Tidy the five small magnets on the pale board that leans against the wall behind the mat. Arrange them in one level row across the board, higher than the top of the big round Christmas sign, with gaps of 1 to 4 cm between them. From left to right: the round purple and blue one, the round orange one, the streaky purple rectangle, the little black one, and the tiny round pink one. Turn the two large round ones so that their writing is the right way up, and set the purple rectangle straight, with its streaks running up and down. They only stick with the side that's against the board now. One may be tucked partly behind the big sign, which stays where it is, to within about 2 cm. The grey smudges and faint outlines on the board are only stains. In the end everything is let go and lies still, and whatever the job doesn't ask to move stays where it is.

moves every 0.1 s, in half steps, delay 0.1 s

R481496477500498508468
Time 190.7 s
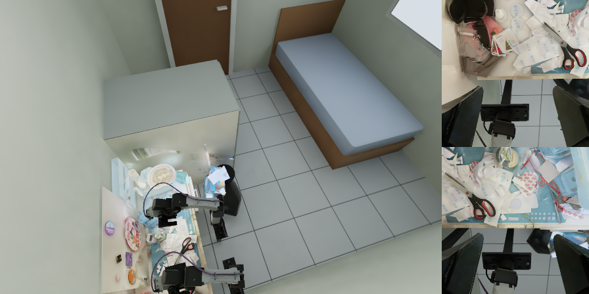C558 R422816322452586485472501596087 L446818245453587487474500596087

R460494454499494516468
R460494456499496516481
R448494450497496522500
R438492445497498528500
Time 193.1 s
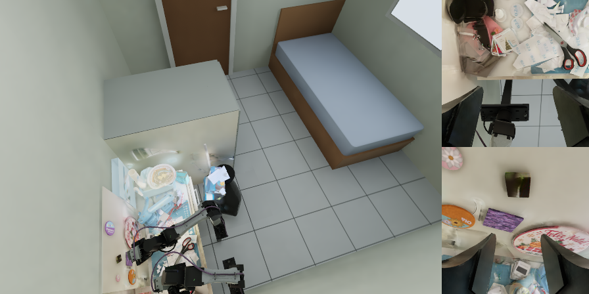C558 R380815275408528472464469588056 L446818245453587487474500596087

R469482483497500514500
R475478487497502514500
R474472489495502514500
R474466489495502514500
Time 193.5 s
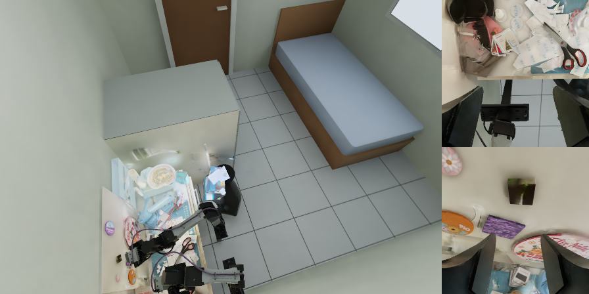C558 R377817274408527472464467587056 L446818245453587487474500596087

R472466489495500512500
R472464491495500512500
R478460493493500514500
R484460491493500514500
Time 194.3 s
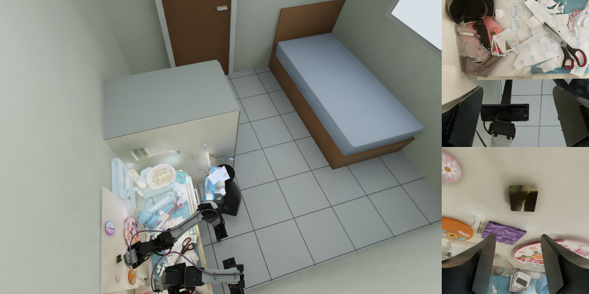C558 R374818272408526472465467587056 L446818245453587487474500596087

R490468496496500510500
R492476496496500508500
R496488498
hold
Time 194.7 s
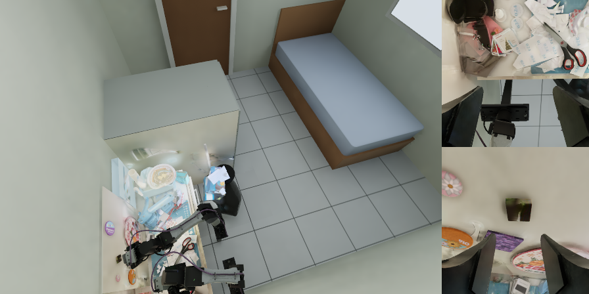C558 R373813272406521472466467588056 L446818245453587487474500596087

hold
R500504500
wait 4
R486502495
R474500491
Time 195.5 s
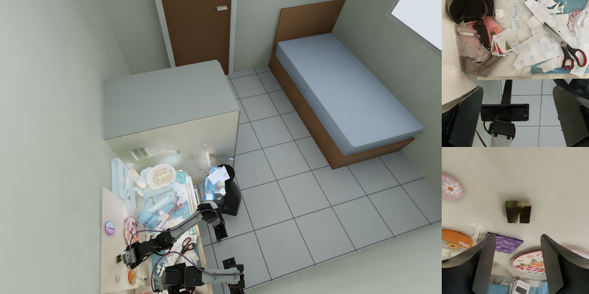C558 R373813271406520472466467588056 L446818245453587487474500596087

R472500489
R474504493502500500500
R480506499
R480504499
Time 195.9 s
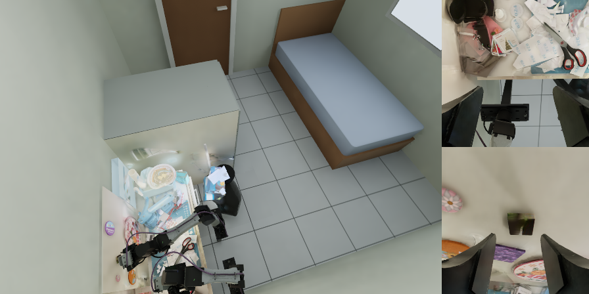C558 R369813269406520472466467588056 L446818245453587487474500596087

R486500501
R486500501
R486500501
R486502501
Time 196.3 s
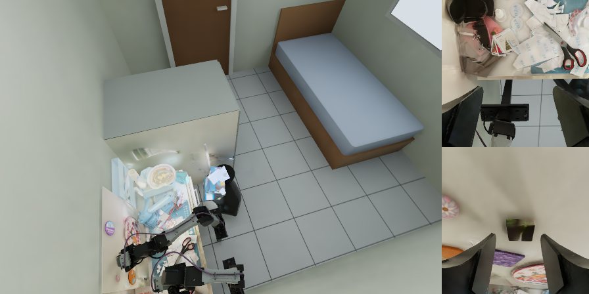C558 R366813269406520472467467588056 L446818245453587487474500596087

R488504499
R488506499
R492504500
R494504502
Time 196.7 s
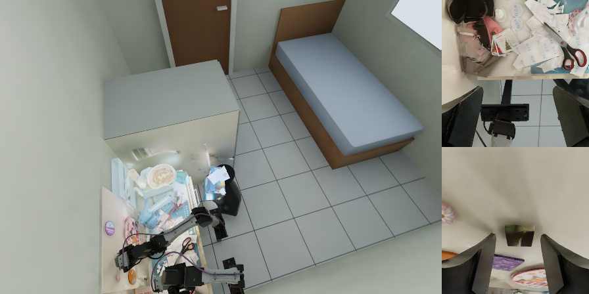C558 R364813268406520473467467588056 L446818245453587487474500596087

R498502502
hold
hold
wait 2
R500504500
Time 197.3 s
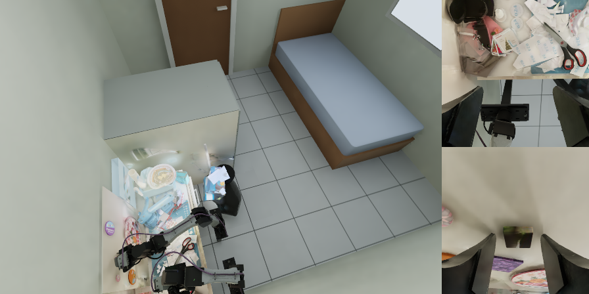C558 R364813269406519473468467589056 L446818245453587487474500596087

R500504498
R500506496
R502506496
R502504498
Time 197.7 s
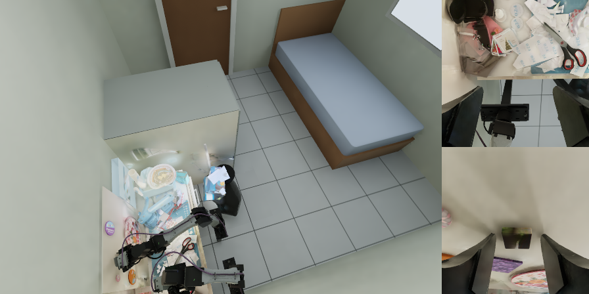C558 R363813269406519473468467588056 L446818245453587487474500596087

R502504500
hold
hold
hold
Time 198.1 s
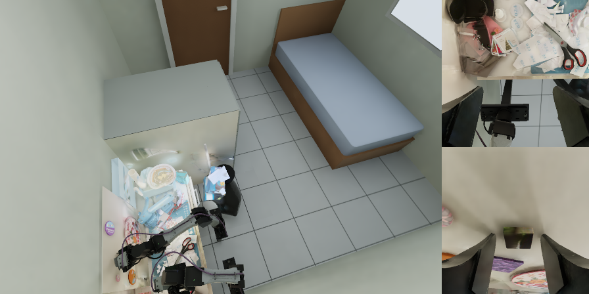C558 R364814268406520472467467588056 L446818245453587487474500596087

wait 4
R500500500
hold
hold
R500500500500500500460
R500500500500500500460
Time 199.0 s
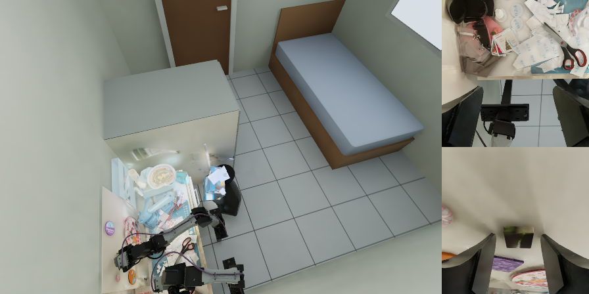C558 R364814268406520472467467588048 L446818245453587487474500596087

R500500500500500500460
R500500500500500500469
R500500500500500500469
R500500500500500500469
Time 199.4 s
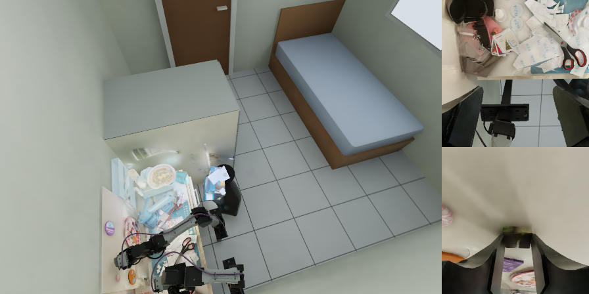C558 R364814269406520472467466588032 L446818245453587487474500596087

R502494500
R504488502500500502490
R506478504498500504490
R510468506496500506490
R524464511496500506490
R537460516496500506490
R534460546492500504490
R529458573488500503490
R521458573488502503490
R509470576484502501490
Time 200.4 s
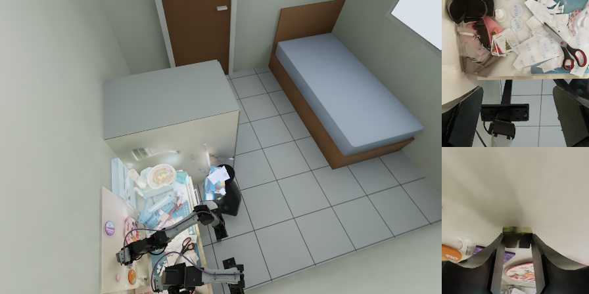C558 R365812275406520473468467589032 L446818245453587487474500596087

R501484568482498497490
R497494572480496495490
R501492558482498495490
R506488554480498495490
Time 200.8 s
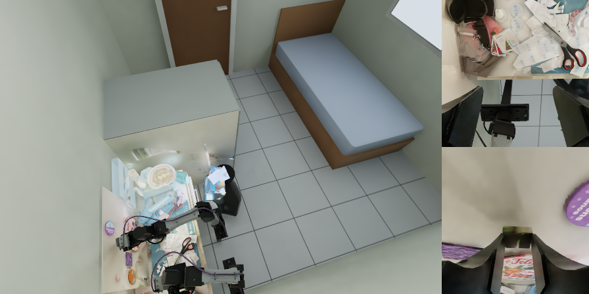C558 R362811290405520475470473592032 L446818245453587487474500596087

R506484552478496497490
R501482564476496497490
R504480554480498499490
R504480552480498499490
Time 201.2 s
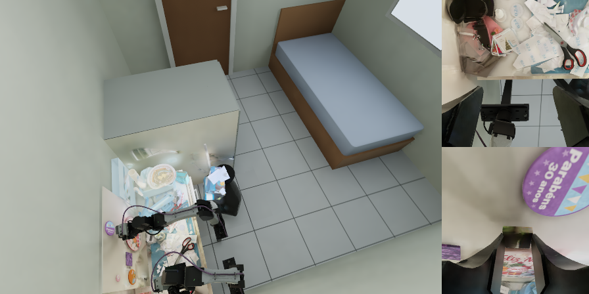C558 R359812301405521475471481594032 L446818245453587487474500596087

R502478550478496497490
R495480560478496497490
R496476548482496499490
R492478540484496501490
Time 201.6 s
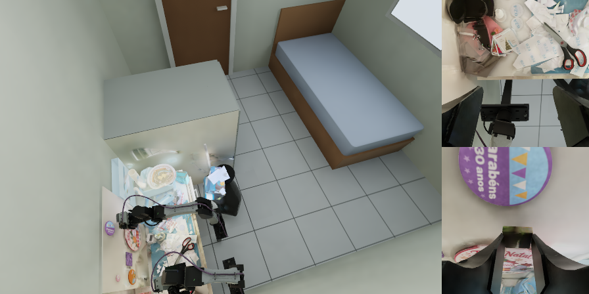C558 R357811313405522476473490596032 L446818245453587487474500596087

R491490528484494499490
R487498527486494497490
R489500522488496497490
R485500513490496498490
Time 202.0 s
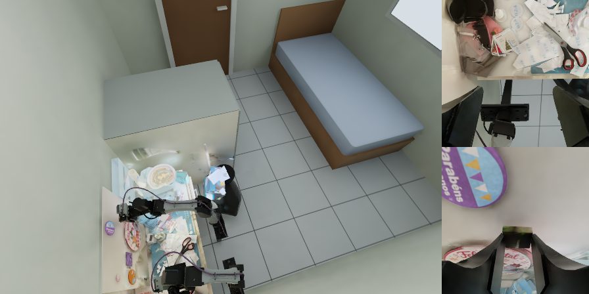C558 R355810321406521475473495596032 L446818245453587487474500596087

R484496503490496498490
R480494503490496500490
R486498505492498500490
R488500499494498500490
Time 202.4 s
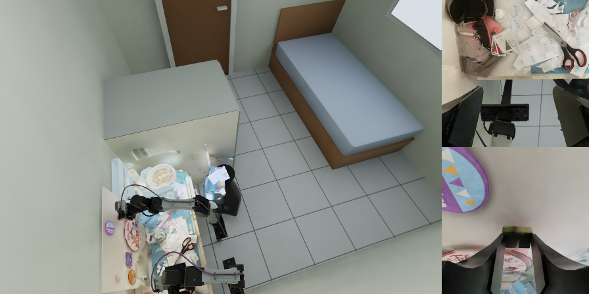C558 R353810323406521474472497596032 L446818245453587487474500596087

R486498493
R482496489
R486496489
R489498487
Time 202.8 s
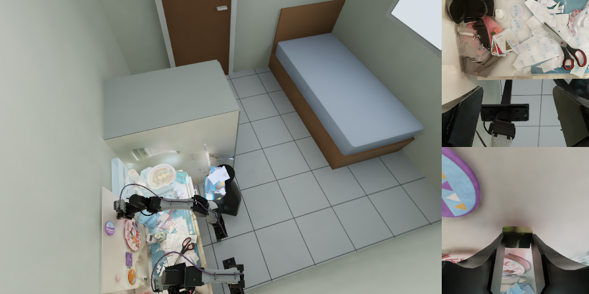C558 R350811324406521473472498596032 L446818245453587487474500596087

R487496487
R489494487
R492494490
R498496490
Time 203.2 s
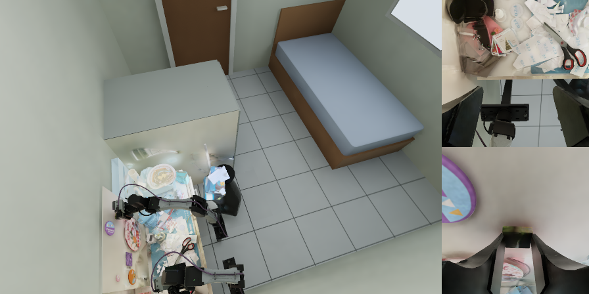C558 R349811324406521473472498596032 L446818245453587487474500596087

R500494490
R498494490
R498494492
R500494492
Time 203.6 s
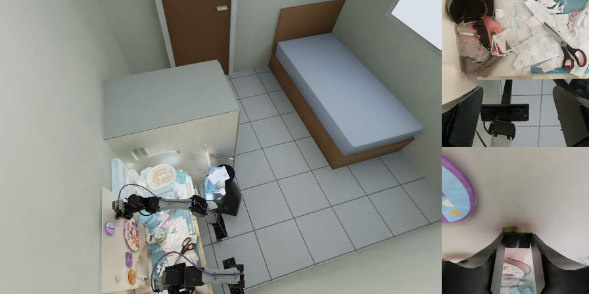C558 R349812324406521473472498596032 L446818245453587487474500596087

R500494492
R500496492
R500496494
R500498494
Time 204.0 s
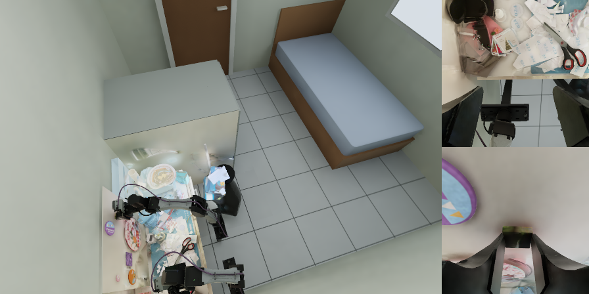C558 R348811324406521473473500596032 L446818245453587487474500596087

hold
hold
hold
hold
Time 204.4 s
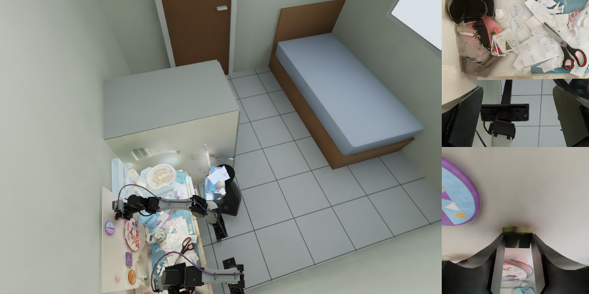C558 R349811323406521473472500596032 L446818245453587487474500596087

hold
R496500500
R494500500
R494500500500500500519
R496502500500500500519
R500500500500500500517
hold
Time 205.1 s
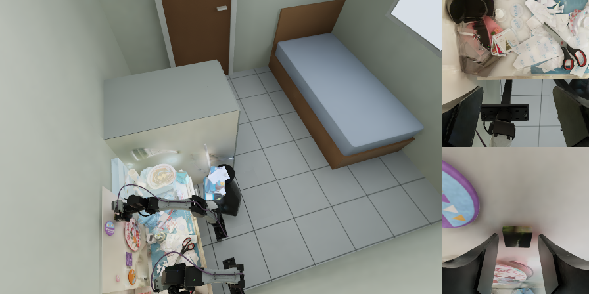C558 R348811323406520473472500596049 L446818245453587487474500596087

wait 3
R502496500
R504492502
R508488502
R510486502
R516488505
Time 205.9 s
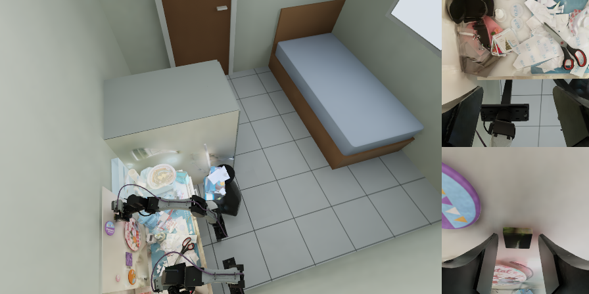C558 R348810323406520472472500596050 L446818245453587487474500596087

R522486507
R538482510
R553474514
R565474485498502500500
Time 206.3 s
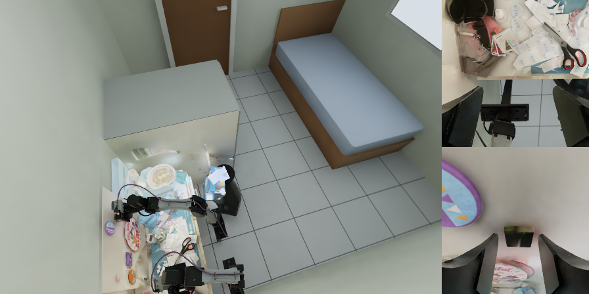C558 R349810322406521472471500596050 L446818245453587487474500596087

R568474457496502500500
R558480451496504500500
R549492436494506498500
R541500440494510496500
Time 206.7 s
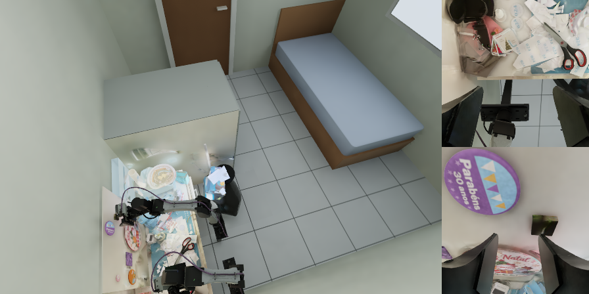C558 R357807314407520468468502595050 L446818245453587487474500596087

R539502442494514496500
R530498467496514500500
R531492469496516500500
R532490465494516502500
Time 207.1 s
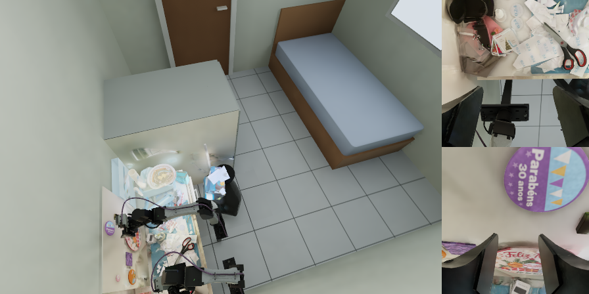C558 R361809301409522466466506594050 L446818245453587487474500596087

R534486451492516502500
R532486463494514504500
R530484467494516504500
R530484467494518504500
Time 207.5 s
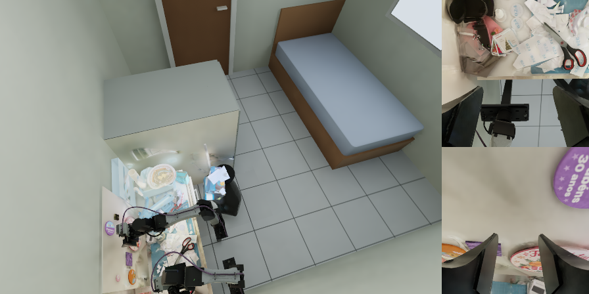C558 R364810290409523466467508594050 L446818245453587487474500596087

R530482455492518504500
R528482467492514506500
R525482469492516506500
R521484469492518504500
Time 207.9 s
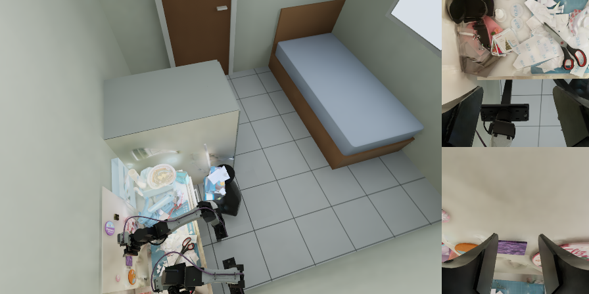C558 R369810278409523466468511594050 L446818245453587487474500596087

R524486455492518504500
R520486465494514504500
R516488465492514504500
R510488464492518504500
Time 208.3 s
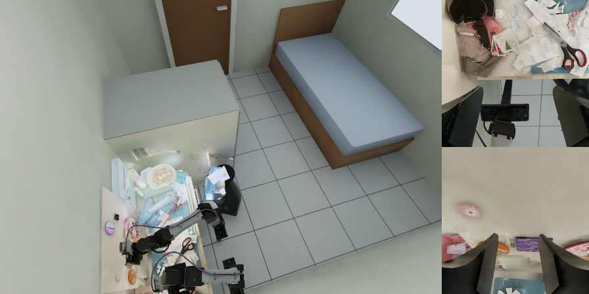C558 R374810268409523466469514594050 L446818245453587487474500596087

R510490450492518504500
R506494460494514504500
R502500466496514502500
R497498476496516502500
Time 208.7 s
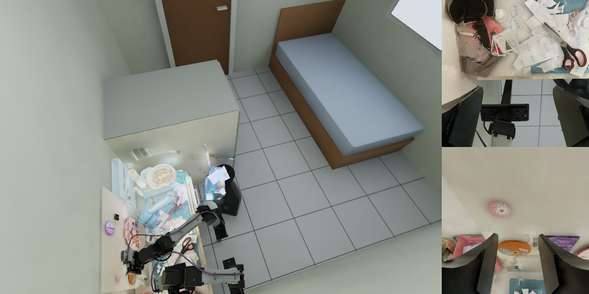C558 R377810257409522466469517594050 L446818245453587487474500596087

R497494476496516502500
R501498478496514502500
R491502488498514502500
R480506499500514500500
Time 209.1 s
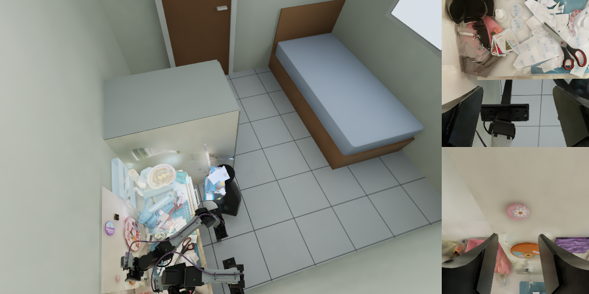C558 R378809251408521467471519594050 L446818245453587487474500596087

R474504501500514500500
R478506501500512500500
R486508505502510500500
R486510507502510500500
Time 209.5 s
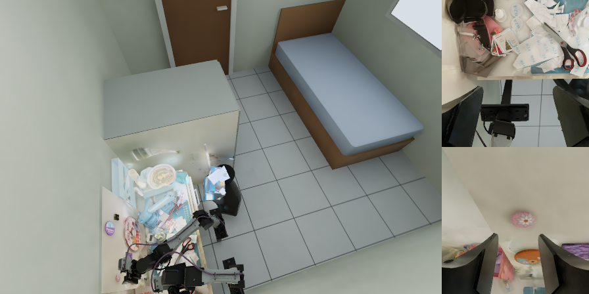C558 R375809248407520469472520594050 L446818245453587487474500596087

R484508509502510500500
R478506507502510500500
R480506509502510500500
R483506513502510500500
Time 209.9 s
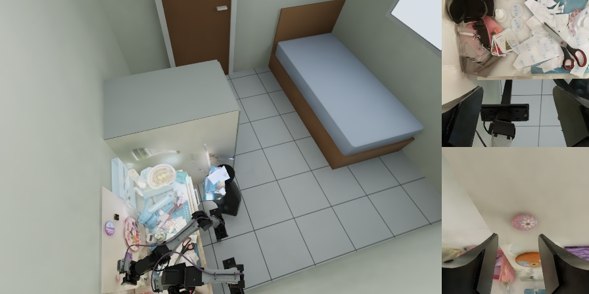C558 R374809247407520469472520594050 L446818245453587487474500596087

R489508518504510498500
R489508518504510498500
R489508518504510498500
R491512518504510498500
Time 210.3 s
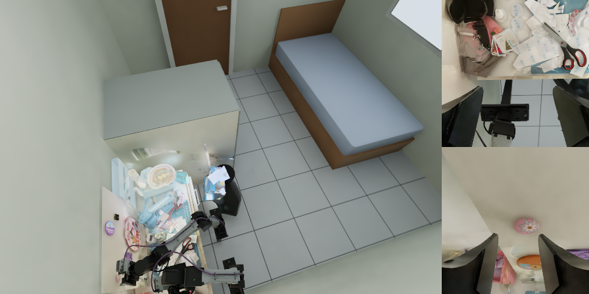C558 R373809247407519469473520594050 L446818245453587487474500596087

R493512516504508498500
R495510512502506498500
R498508508
R498508504
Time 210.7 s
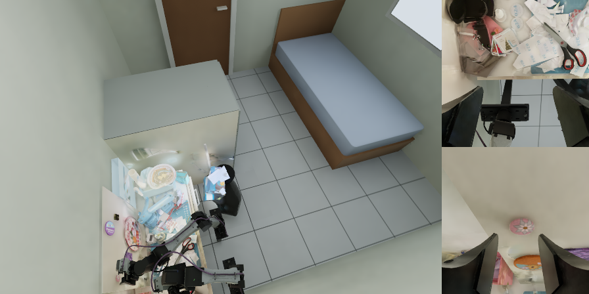C558 R373809248406520472475519595050 L446818245453587487474500596087

R500506502
R500506502
R500506500
R500504500
R500504500
R500504500
R500504500
R500504500
R500504500
R500504500
R500504500
R494506500
R488508497
R482508497
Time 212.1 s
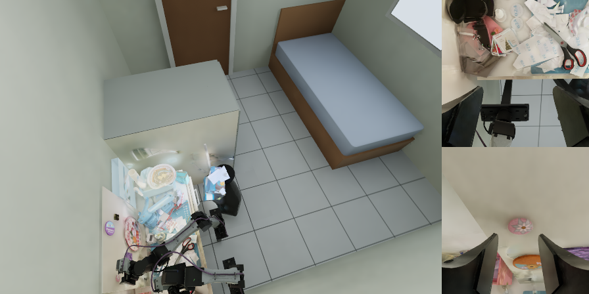C558 R372810248406520473476519595050 L446818245453587487474500596087

R484502497
R486490495
R486476493498498504500
R490470492496498506500
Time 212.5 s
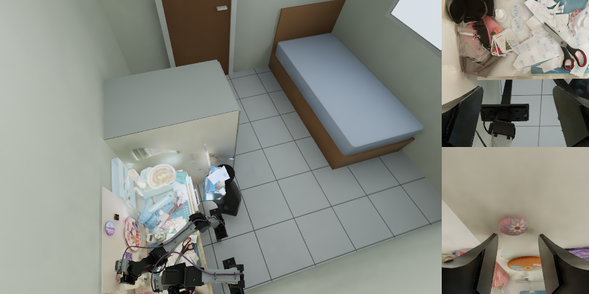C558 R370815249406523474478518596050 L446818245453587487474500596087

R494468494496496506500
R496472496496496506500
R496472494496496506500
R496472494496496506500
R496472496496496506500
R498474496496498506500
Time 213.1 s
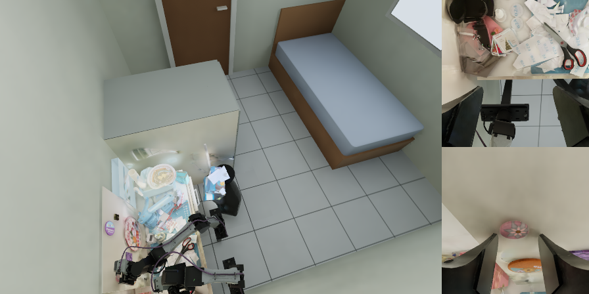C558 R369814248406523474478518596050 L446818245453587487474500596087

R498480496498498504500
R500486494
R500490494
R502500496
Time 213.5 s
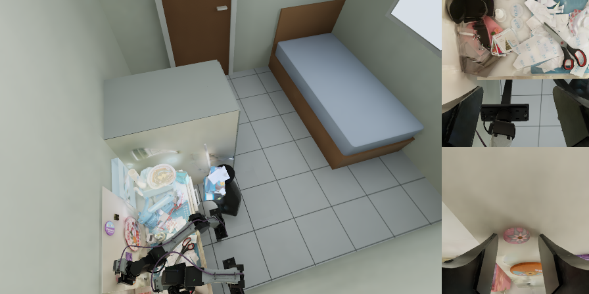C558 R369811248406521473477519596050 L446818245453587487474500596087

R502504498
R502504498
R502504498
R502504498
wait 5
R496504498
R494504498
R494504498
R496502496
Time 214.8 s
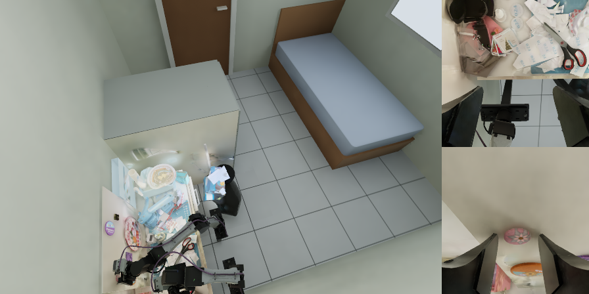C558 R369811248406521473477519595050 L446818245453587487474500596087

R496500496500500500460
R496500496500500500460
R496500500500500500466
R500500502500502502470
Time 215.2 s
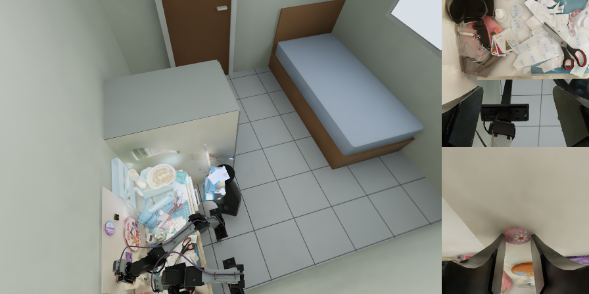C558 R369811247406521473476519595031 L446818245453587487474500596087

R500498502500502502470
R500500502500500500470
R502492506498502502490
R504486506
R508476508496500504490
R509466512496502506490
R521462517496502506490
R535458524496500506490
R528458553496502506490
R518452585494502506490
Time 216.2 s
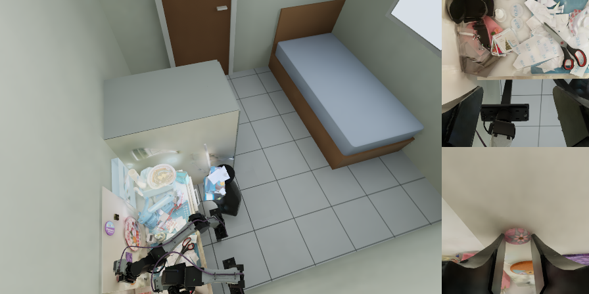C558 R369812248406522473476518595031 L446818245453587487474500596087

R512438583492500510490
R500438594491502512490
R496448588491498512490
R496460588494496510490
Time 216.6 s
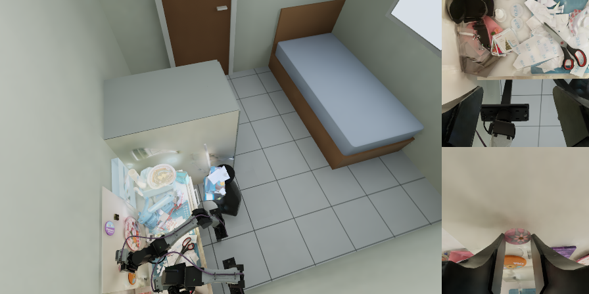C558 R369811261406523475478518596031 L446818245453587487474500596087

R499460566494496508490
R501454566494496510490
R503452568494494510490
R502454580494494510490
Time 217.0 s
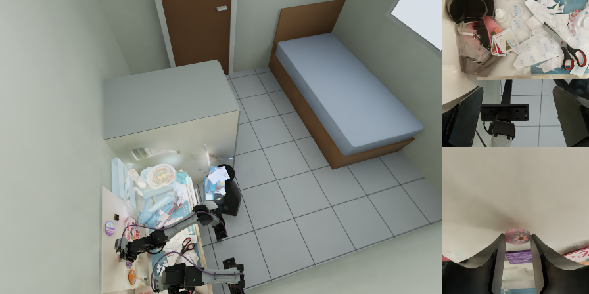C558 R365813271406524475480519596031 L446818245453587487474500596087

R503452570493496512490
R505454568495496512490
R505456566495494512490
R501458576495494512490
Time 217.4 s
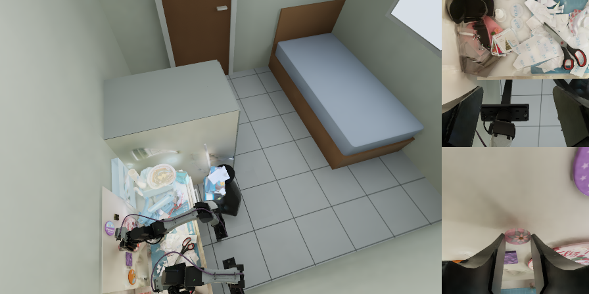C558 R362813284406524476480520596031 L446818245453587487474500596087

R503454566495496512490
R505454564497496512490
R505454562497492512490
R503456572497492512490
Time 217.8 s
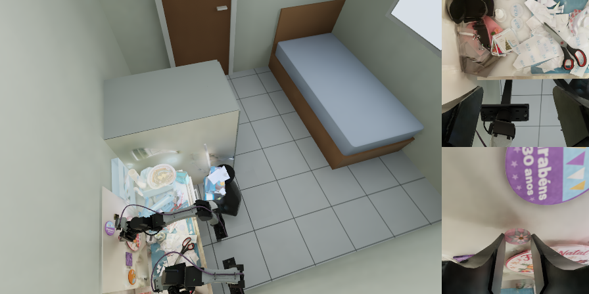C558 R359814296406525475480520596031 L446818245453587487474500596087

R505456562497494512490
R503456562497496512490
R501458558497494512490
R497460570498492510490
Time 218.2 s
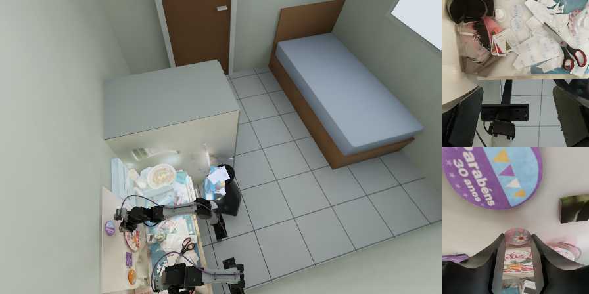C558 R357813309406525475480521596031 L446818245453587487474500596087

R497460558500494510490
R491462560500494510490
R487474555500494508490
R483484567500492504490
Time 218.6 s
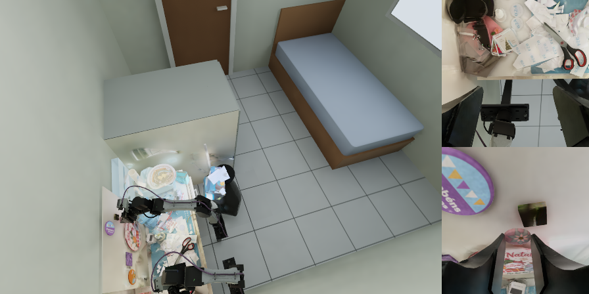C558 R355810320406522475479521596031 L446818245453587487474500596087

R487488555
R490486550
R494486538500494502490
R492486538500494502490
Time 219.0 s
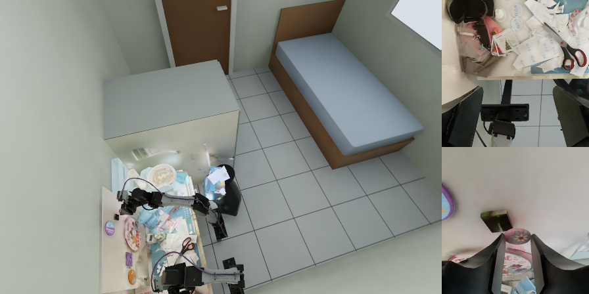C558 R352811331405521475480521596031 L446818245453587487474500596087

R497490528
R495494524
R491494516
R487492513
